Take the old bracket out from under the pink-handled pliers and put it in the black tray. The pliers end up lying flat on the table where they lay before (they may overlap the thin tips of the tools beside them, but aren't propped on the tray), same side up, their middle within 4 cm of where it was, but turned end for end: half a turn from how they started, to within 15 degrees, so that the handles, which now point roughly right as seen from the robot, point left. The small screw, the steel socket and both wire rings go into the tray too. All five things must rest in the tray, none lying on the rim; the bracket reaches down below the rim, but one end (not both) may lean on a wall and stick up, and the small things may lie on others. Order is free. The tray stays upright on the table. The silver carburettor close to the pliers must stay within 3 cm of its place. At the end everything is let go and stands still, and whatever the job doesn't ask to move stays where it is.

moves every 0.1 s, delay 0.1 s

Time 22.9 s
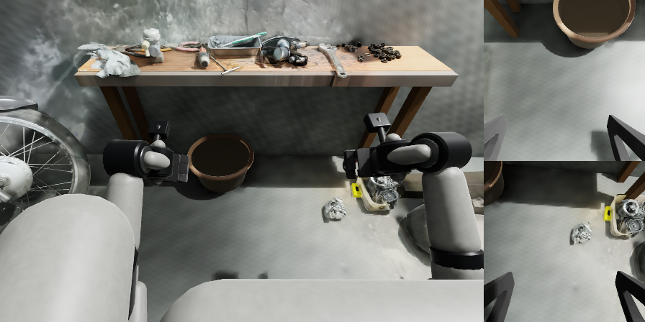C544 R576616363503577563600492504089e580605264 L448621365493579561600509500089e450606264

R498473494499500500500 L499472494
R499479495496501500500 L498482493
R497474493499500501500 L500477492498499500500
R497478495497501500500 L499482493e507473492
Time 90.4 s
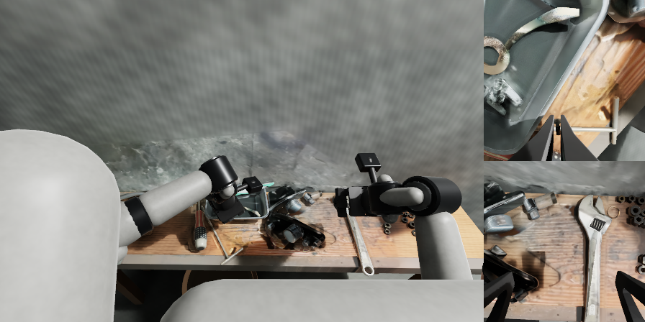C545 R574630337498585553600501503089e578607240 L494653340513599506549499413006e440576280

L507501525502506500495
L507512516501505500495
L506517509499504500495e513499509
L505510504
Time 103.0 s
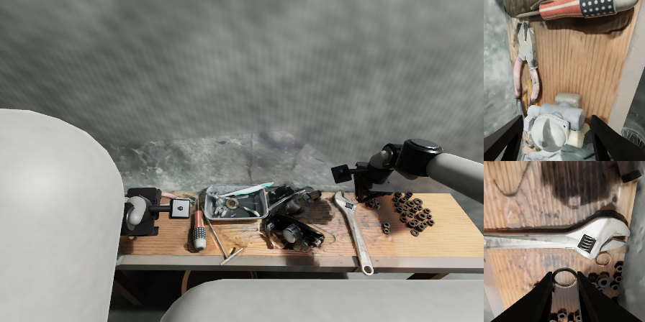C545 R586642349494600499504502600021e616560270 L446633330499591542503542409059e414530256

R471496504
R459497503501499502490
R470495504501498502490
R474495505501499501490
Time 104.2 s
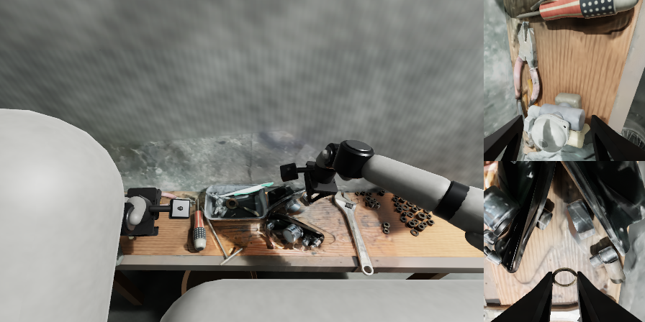C545 R550642349488599499503502600021e603570279 L446633330499591542503542409059e414530256

R472496505502501500490
R460496503502500502490
R472496503
R475496505501500501490
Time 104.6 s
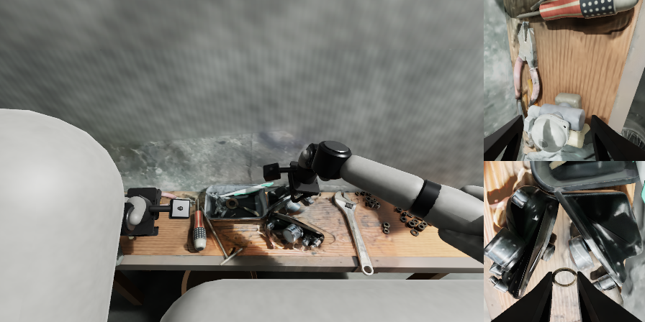C545 R538642349486599499503502600021e597572283 L446633330499591542503542409059e414530256

R472497505501500501490
R460496503
R471495503
R473495505502500502490
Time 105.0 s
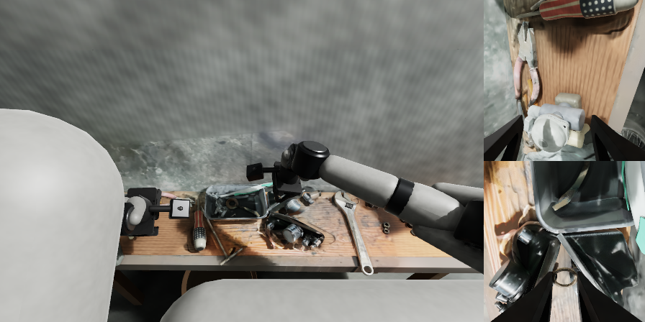C545 R527642349484599498503502600021e590575287 L446633330499591542503542409059e414530256

R472497505
R462497503
R470495503502500502490
R473498506503500502490
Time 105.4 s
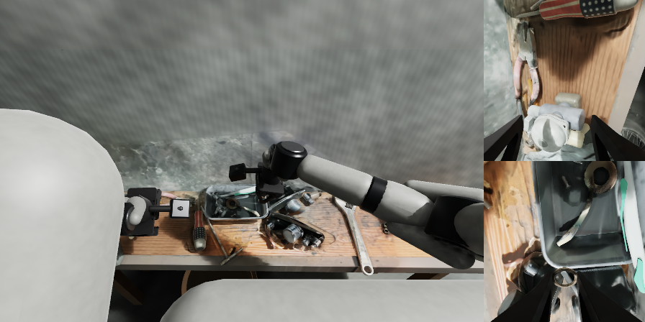C545 R515642349483598497503503600021e582576290 L446633330499591542503542409059e414530256

R471505505502501501490
R463507504501501502490
R473502501
R484512502
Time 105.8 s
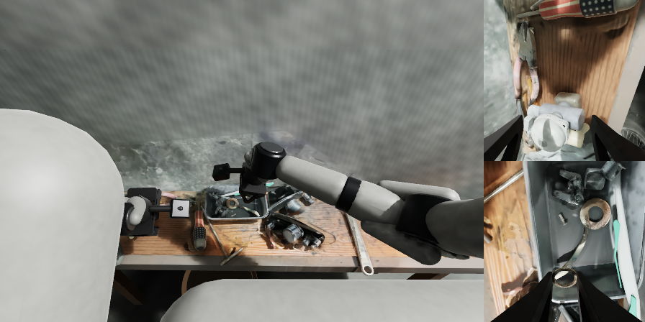C545 R504645350481598498504503600021e573578292 L446633330499591542503542409059e414530256

R492524504
R490528501
R492514502
R494508505
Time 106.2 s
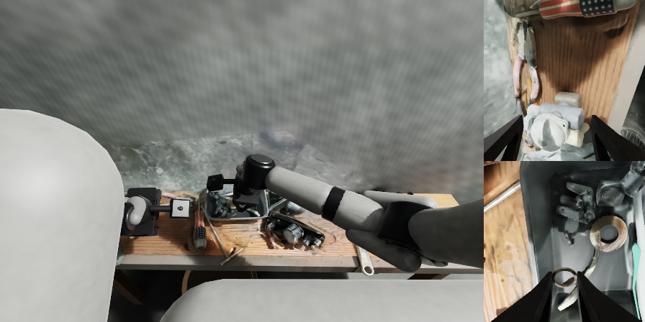C545 R501655349482598497504504600021e567582291 L446633330499591542503542409059e414530256

R497509507503500501490
R498511504
R500511502
R499507504
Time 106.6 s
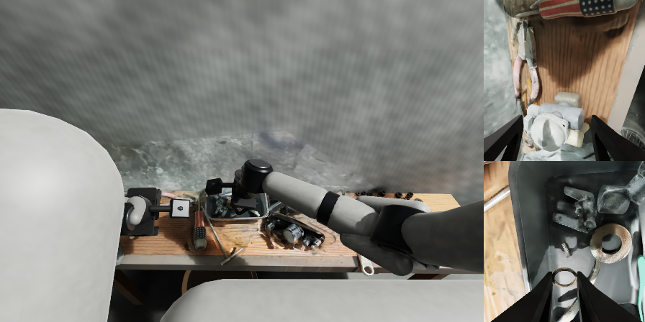C545 R500659349481598498503503600021e565583290 L446633330499591542503542409059e414530256

R498504506
R498504504
R499505504
R499505504
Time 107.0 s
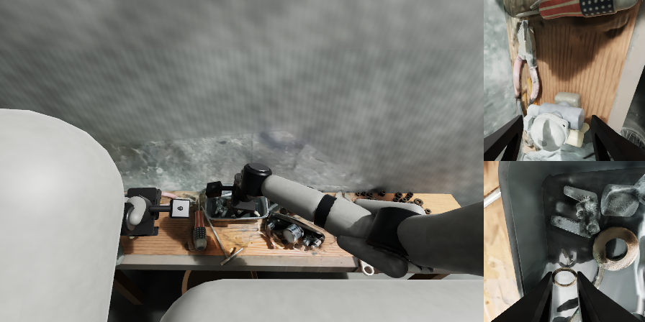C545 R499662349481598498503502600021e564584289 L446633330499591542503542409059e414530256

R499503505
R499499505502500500514
R499497505502500500509
R499497505502500500508
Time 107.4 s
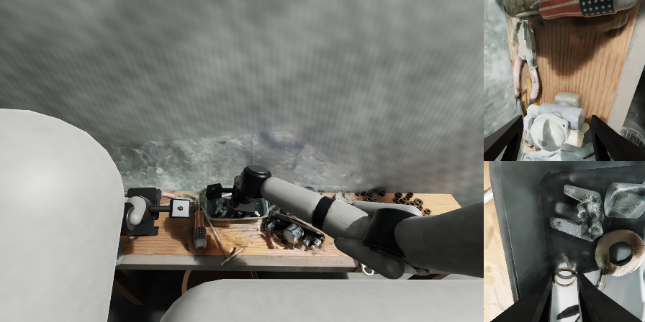C545 R499664349481598498503502600025e563585289 L446633330499591542503542409059e414530256

R500497504
R500497504
R500497503
R500498503
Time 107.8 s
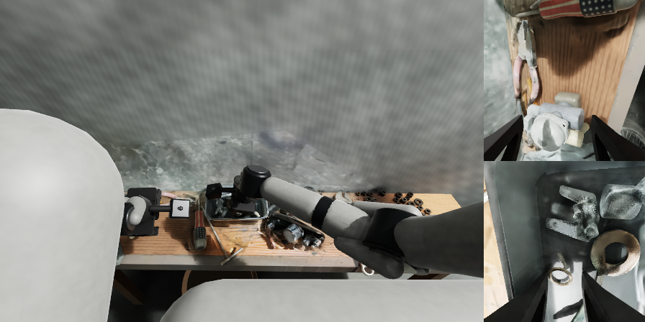C545 R499664350481598499503502600029e562585289 L446633330499591542503542409059e414530256

R500499501
R500498501
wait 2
R503477500
R506454500
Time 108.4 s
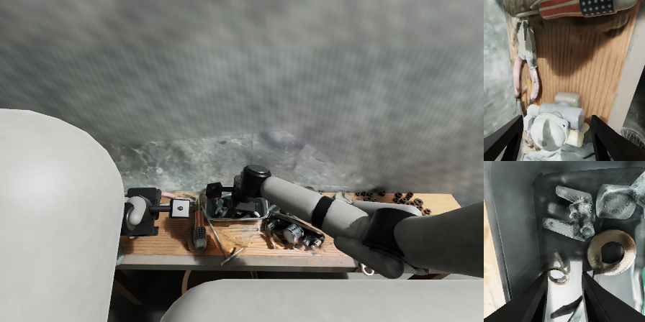C545 R499663351481598500504501600029e564584290 L446633330499591542503542409059e414530256

R518455503500499499528
R530473503500498498528
R539488498498498496517
R542497496498498496500
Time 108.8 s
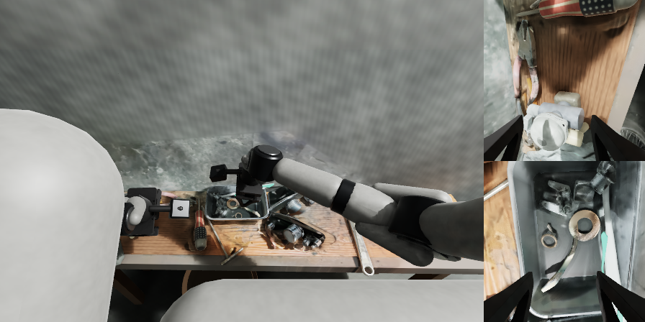C545 R506647353481598502502498600056e573579291 L446633330499591542503542409059e414530256

R539498498499497498500
R539499500499497498500
R527501498
R527499500499499498500
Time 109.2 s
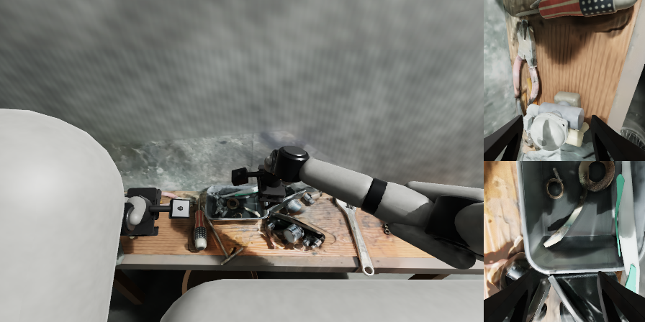C545 R521648352485599500498499600057e584576289 L446633330499591542503542409059e414530256

R529497499499497499500
R540498501499497498500
R530500501
R526499499499499498500
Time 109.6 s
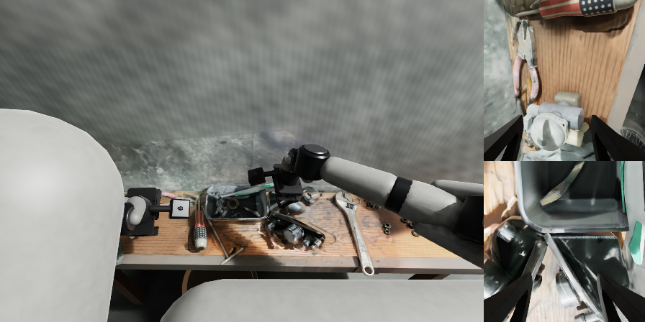C545 R532648353488599500495499600057e591573287 L446633330499591542503542409059e414530256

R527498498499497499500
R539497500499497498500
R530498501
R528499500499499498500
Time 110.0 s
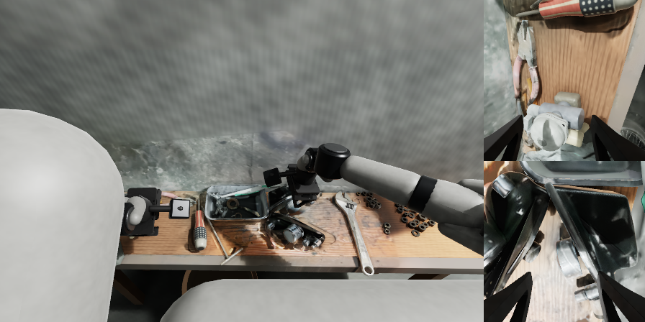C545 R544648353490599500492499600057e598569285 L446633330499591542503542409059e414530256

R528498499499497499500
R540498500499498498500
R529498501
R526499500500499498500
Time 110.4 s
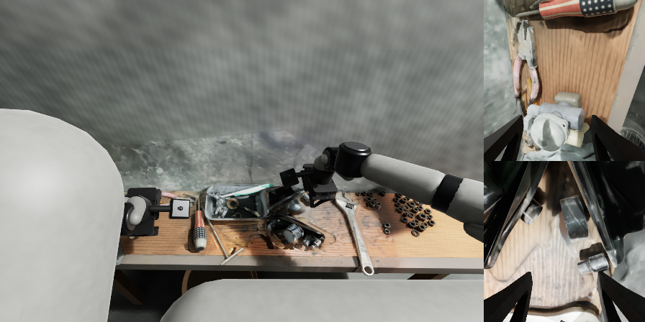C545 R555648353492600499488500599057e603566282 L446633330499591542503542409059e414530256

R529499500500497499500
R541499501500498498500
R529499500
R527500499499499498500
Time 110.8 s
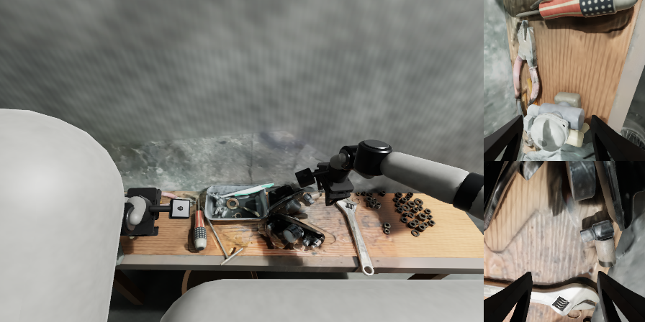C545 R566647354494600500485499599057e607563280 L446633330499591542503542409059e414530256

R529498500499497499500
R540498501500498498500
R531499500
R526499500499500499500
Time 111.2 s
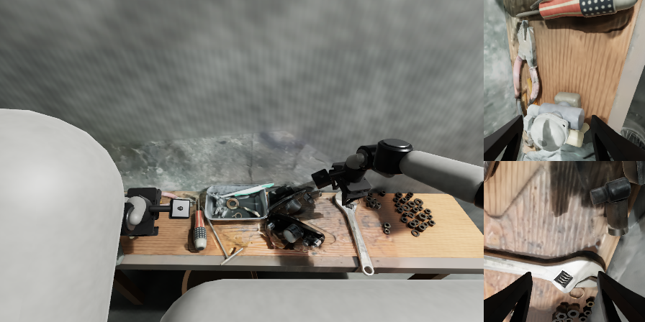C545 R578647354497600499481500598057e610560277 L446633330499591542503542409059e414530256

R528499501499498499500
R539499501500498498500
R530500499
R525506500500499498500
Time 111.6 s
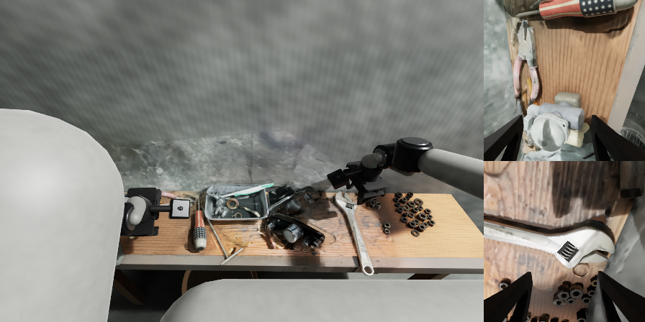C545 R589647355498600499479500598057e612558276 L446633330499591542503542409059e414530256

R523513500
R526516499499499499500
R516510498
R504510500
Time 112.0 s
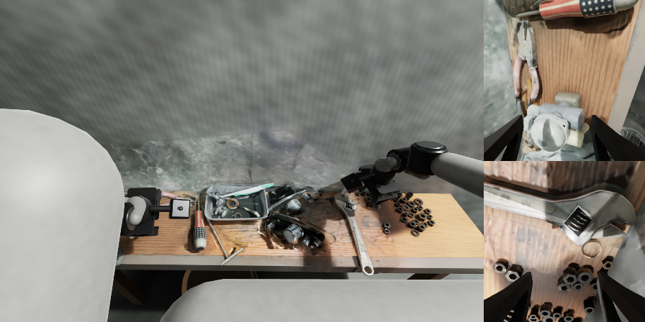C545 R599652355500600498477502597057e612559276 L446633330499591542503542409059e414530256

R499512502
R500514500
R501513498
R501509500
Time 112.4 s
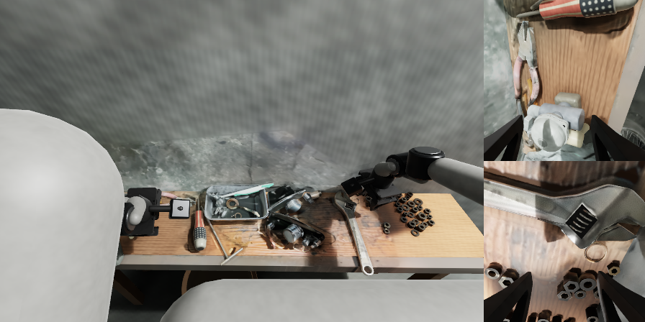C545 R600656355500600499477501597057e610561277 L446633330499591542503542409059e414530256

R501506501
R500506500
R501507499
R501507499
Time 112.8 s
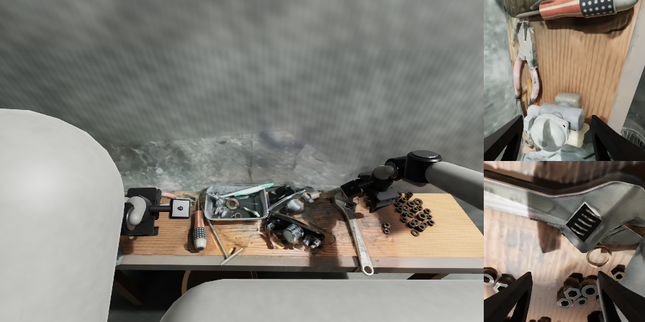C545 R600659355500600499477501597057e609563277 L446633330499591542503542409059e414530256

R500504500
hold
hold
hold
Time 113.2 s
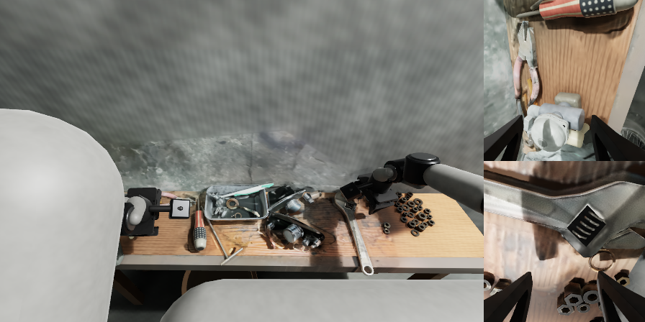C545 R600661355500600499477501597057e608565278 L446633330499591542503542409059e414530256

hold
R499504501
R499507502
R497507500
R497506500
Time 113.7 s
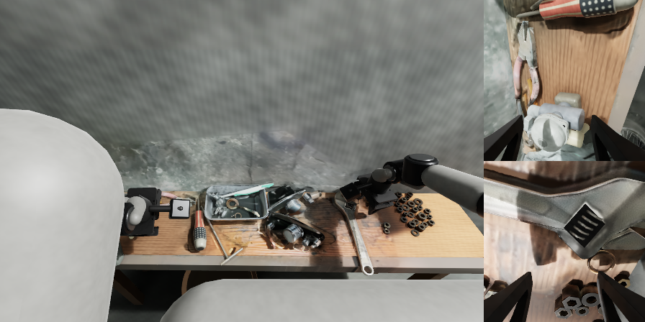C545 R601663356500600499477501597057e607566279 L446633330499591542503542409059e414530256

R498505501
R499505501
R498504500
R499503500
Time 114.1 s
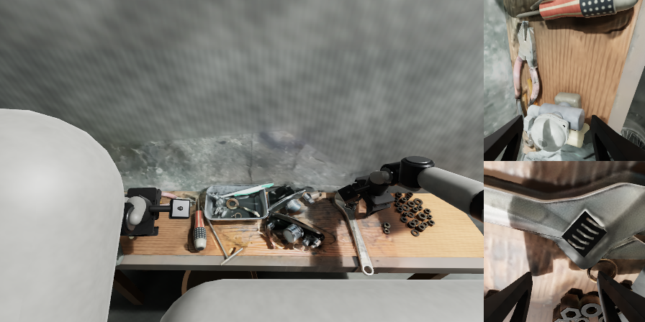C545 R600665356500600499477501597057e606567279 L446633330499591542503542409059e414530256

R500503500
R500503500
R499502499
R499501498
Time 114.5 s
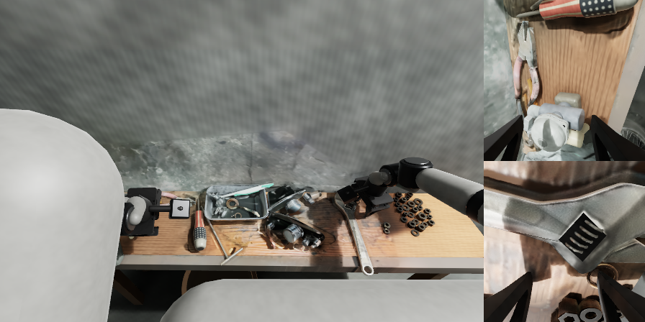C545 R600666356500600499477501597057e605568280 L446633330499591542503542409059e414530256

R499501499
R499501499
R499501498
R499501498
R499501498
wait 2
R499499499
hold
R501499499500500500487
R502499498500500500487
R503500498500500500476
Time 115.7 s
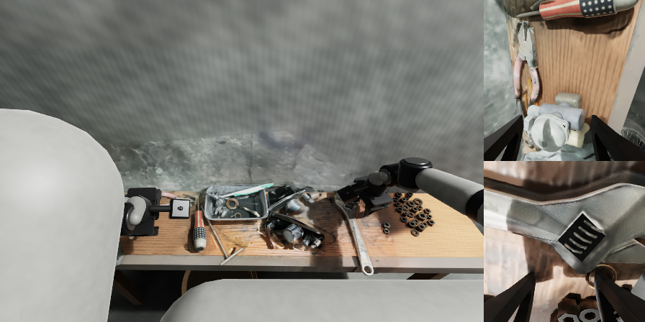C545 R600666357500600499477500597047e605568280 L446633330499591542503542409059e414530256

R504499498500500500485
R503499497499500500464
R502499498499500500473
R502500498499500500486
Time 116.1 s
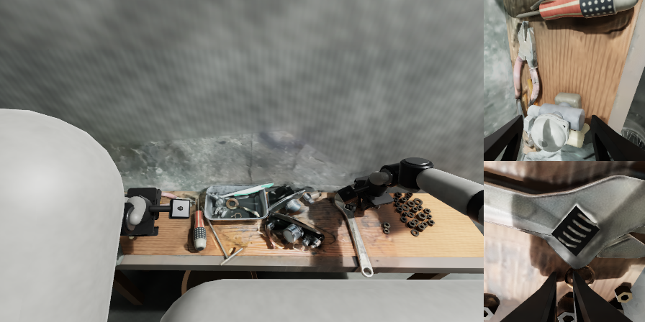C545 R600666357500600500476500597009e605568280 L446633330499591542503542409059e414530256

R502500498
R502500498
R502500498
R502492498
R502485498
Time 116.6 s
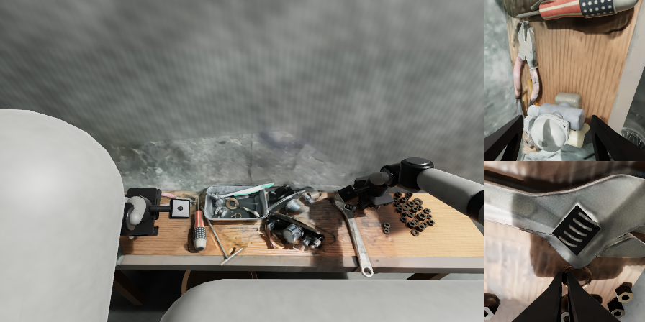C545 R601666357499600500476500597005e606567279 L446633330499591542503542409059e414530256

R502466498
R500452498
R502462502
R506482504
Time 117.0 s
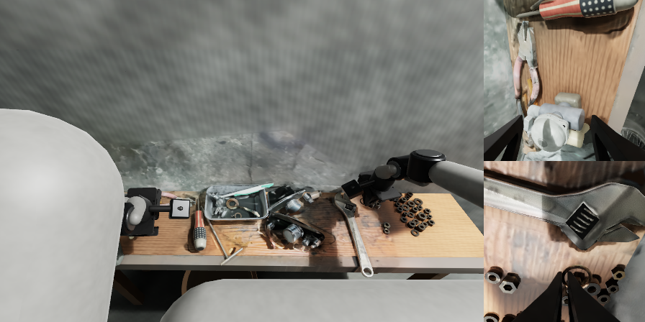C545 R600655355499600500476500597005e611562276 L446633330499591542503542409059e414530256

R501498499
R498500498
R497498500
R497498500
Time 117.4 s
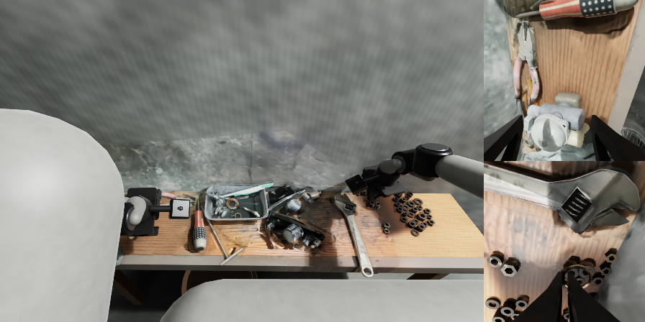C545 R602653356500600500476500597004e612559276 L446633330499591542503542409059e414530256

R497498500
R498498500
R499498500
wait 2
R485493501500501500496
R472489501500503501496
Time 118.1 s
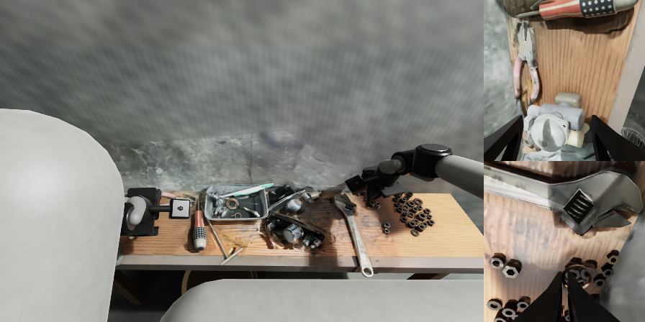C545 R601653355500600499477501597004e612559276 L446633330499591542503542409059e414530256

R463485502500502503496
R466486503501502502496
R465489503501502502496
R463491502500502502496
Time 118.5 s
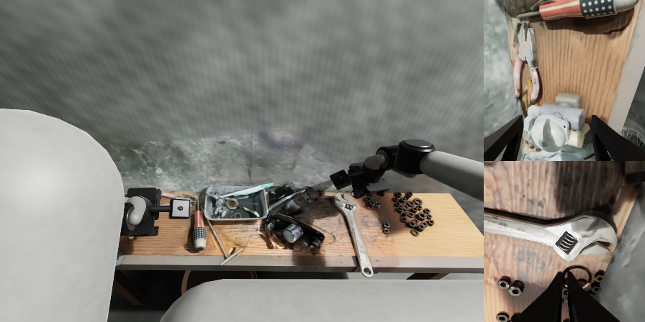C545 R588649355498600500481500598004e612559276 L446633330499591542503542409059e414530256

R462493502500502502496
R462495503500502502496
R462497503500502502496
R461497503500502503496
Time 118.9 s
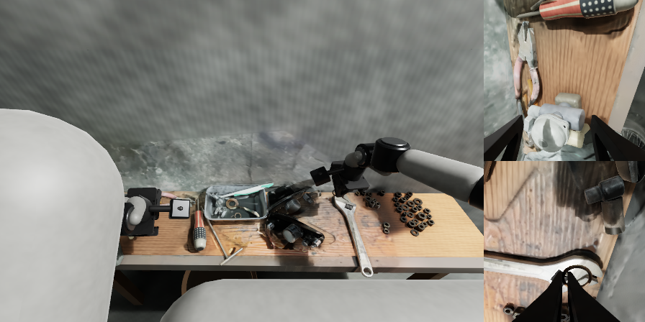C545 R573647355495600498485501599004e608562279 L446633330499591542503542409059e414530256

R461496504501502502496
R463496504501502502496
R462497503
R462497504501502501496
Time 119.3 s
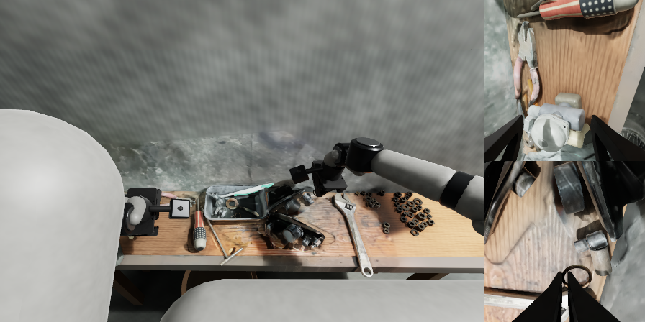C545 R559647356491600498489501599004e603566282 L446633330499591542503542409059e414530256

R462497504501502502496
R462497504501502502496
R464498504501502501496
R464498503501502502496
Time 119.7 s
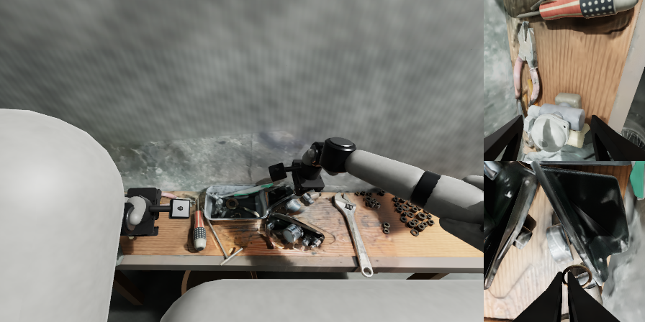C545 R543647356488599499492501600004e596569286 L446633330499591542503542409059e414530256

R462497503501502502496
R464498504501503501496
R463499503500502502496
R462498504501502502496
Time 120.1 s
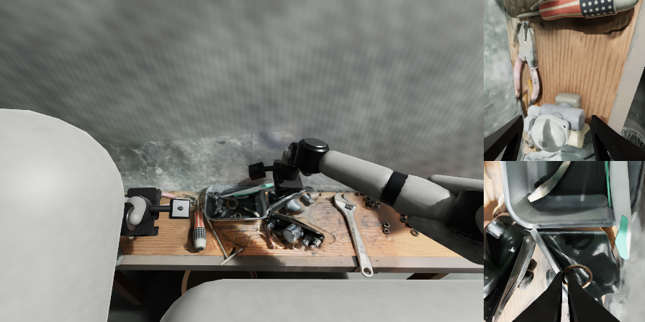C545 R529647356486599498496501600004e587573290 L446633330499591542503542409059e414530256

R463499504501503502496
R462499503
R468509505502502501496
R475518503
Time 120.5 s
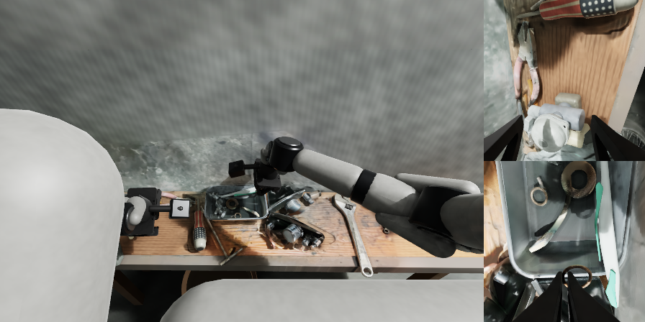C545 R515647357483599498499502600004e577575293 L446633330499591542503542409059e414530256

R482521501500501501496
R489512502
R494510503
R498511505
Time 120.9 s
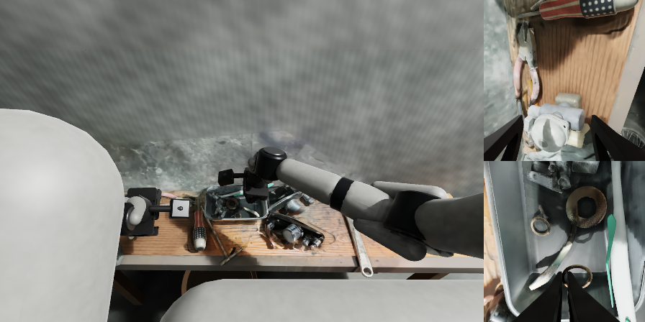C545 R508655356483598497500503600004e569578293 L446633330499591542503542409059e414530256

R500511505
R499511502
R499507504
R499505504
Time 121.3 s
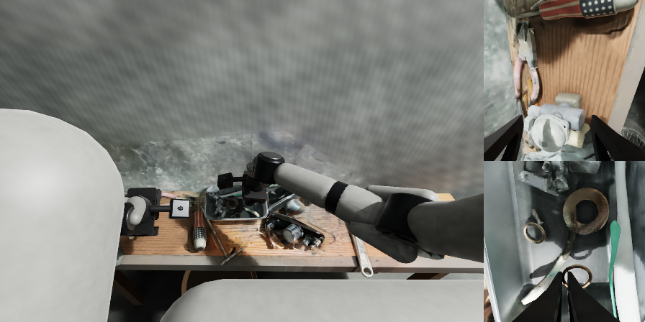C545 R507660356483598497500503600004e567580293 L446633330499591542503542409059e414530256

R499505504
R500507504
R500507504
R500503503502501500514
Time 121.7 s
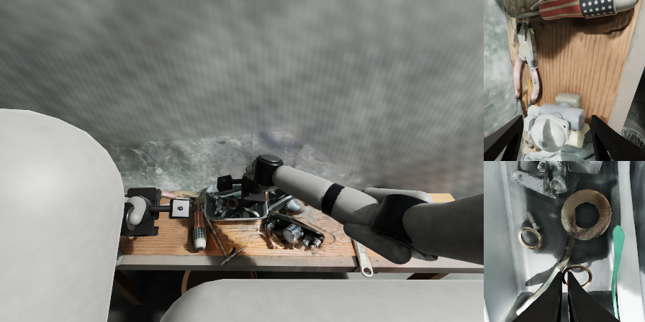C545 R507663356483598497500503600004e565580293 L446633330499591542503542409059e414530256

R500499503502500500509
R501499503502500500507
R501499503
R501498504
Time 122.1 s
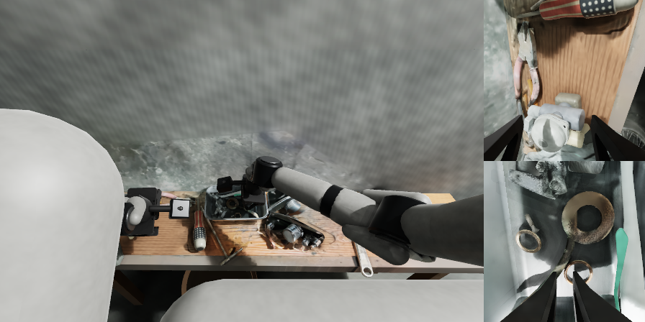C545 R507664356482598498500502600014e565581292 L446633330499591542503542409059e414530256

R501498503
R502499503
R501499502
R502499501
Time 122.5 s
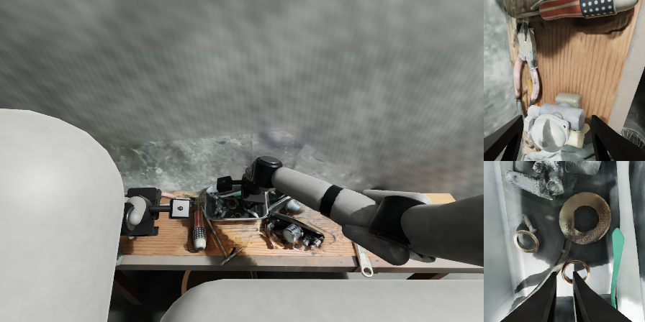C545 R507663357482598499500501600014e565581292 L446633330499591542503542409059e414530256

hold
hold
hold
hold
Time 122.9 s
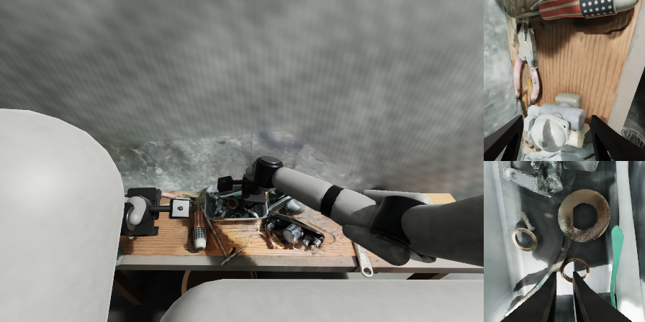C545 R507663357483598499500501600014e566580292 L446633330499591542503542409059e414530256

hold
R502478501
R505456501
R518454503504498498517
R529466502508496497517
R542489497508496495511
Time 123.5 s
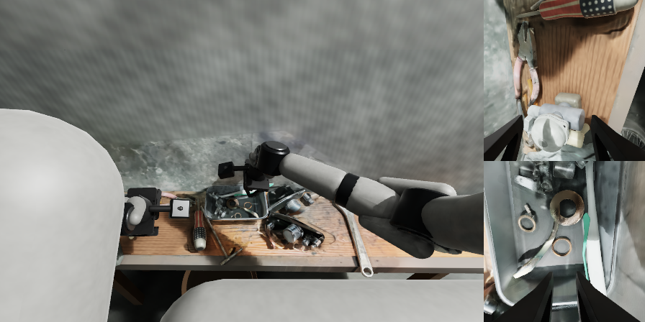C545 R510648360482598505498494600024e574577293 L446633330499591542503542409059e414530256

R546502496509496494500
R538504498508496495500
R533502497509494496500
R534500499511494496500
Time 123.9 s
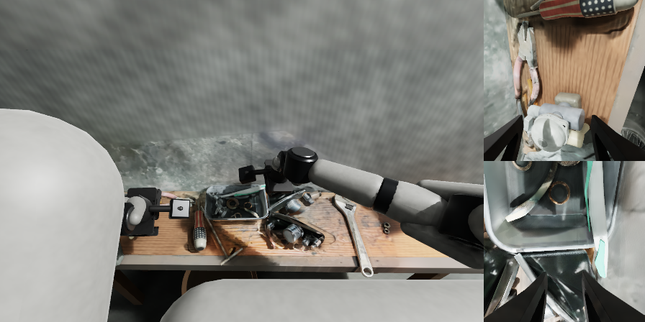C545 R525647359488598517492482598030e588574288 L446633330499591542503542409059e414530256

R534502498509495496500
R537504497508495496500
R536502497510494496500
R534501497509495496500
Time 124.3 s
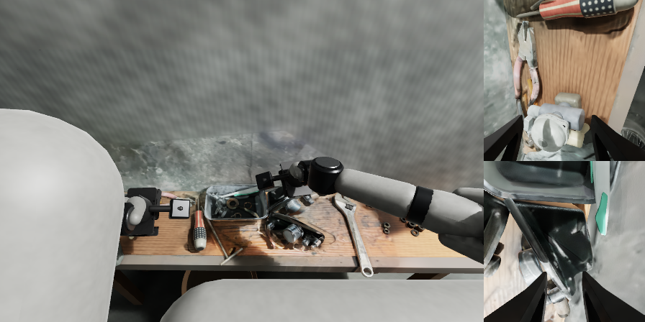C545 R538646360490594531483468593030e598571282 L446633330499591542503542409059e414530256

R535503496508495496500
R535501497510494496500
R534502497509495496500
R533506498508496496500
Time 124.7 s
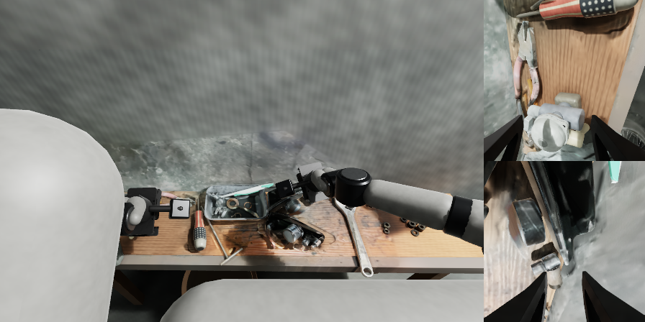C545 R552646360492589544474455586030e607567276 L446633330499591542503542409059e414530256

R528507500508496497500
R526508500507496497500
R518507499503498498500
R511509503
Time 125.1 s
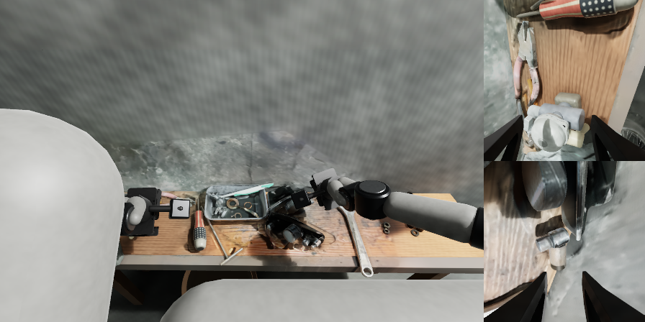C545 R561649360492585553467448579030e611565272 L446633330499591542503542409059e414530256

R504510506
R502511505
R500509503
R500507504
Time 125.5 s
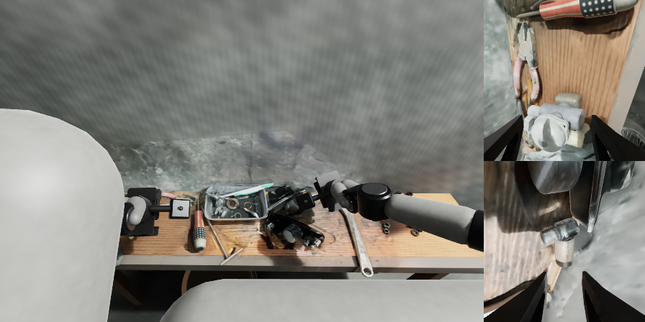C545 R564653361493585553467448579030e610566272 L446633330499591542503542409059e414530256

R500507504
R500507503
R500507503
R501505503
